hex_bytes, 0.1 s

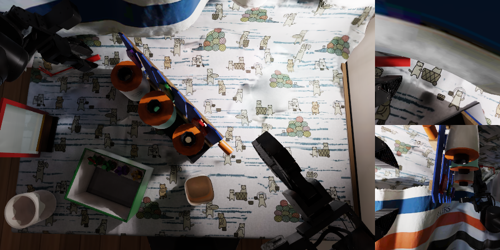R 142 463 39, -56 11 82, -14 -99 4, 64. L -315 674 312, 31 94 13, 39 0 -92, 41. Camera 691, -1 99 15, 100 1 0

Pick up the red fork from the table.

800800800800800800658800800800800800800AA6
